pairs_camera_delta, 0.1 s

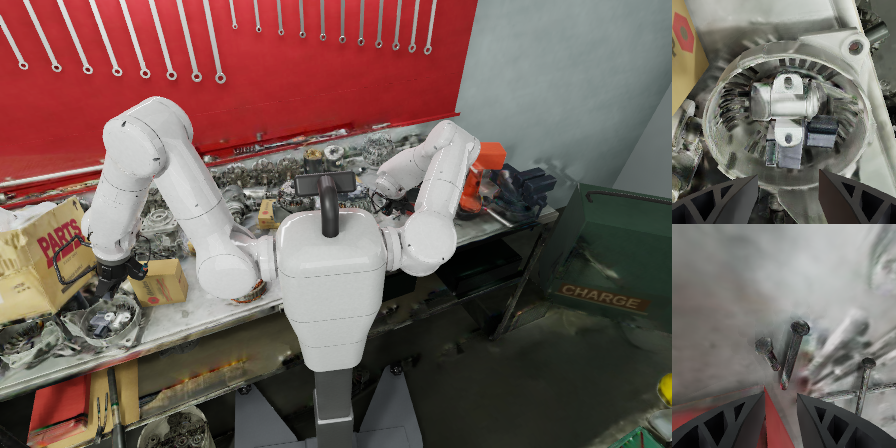R 250 -58 1476, 24 39 89, -76 -49 42, 16. L -588 181 1006, -37 68 63, -3 67 -74, 39. Camera 958, 0 -76 -65

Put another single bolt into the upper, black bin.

R: position x=+0 y=+3 z=+5 rotation rx=+0.5 ry=-0.4 rz=-0.9 grip=+1 | L: position x=+0 y=+0 z=+0 grip=+1
